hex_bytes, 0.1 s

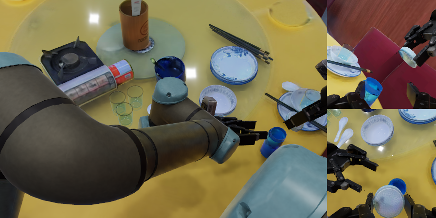R 351 677 473, -35 92 18, 82 21 53, 50. L 272 740 483, 98 15 11, 18 -56 -81, 68. Camera 881, 2 80 60, 100 -2 0

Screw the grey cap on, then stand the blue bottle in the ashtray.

7DE80382A7B979A83FE367B97FE80586081F8B239E
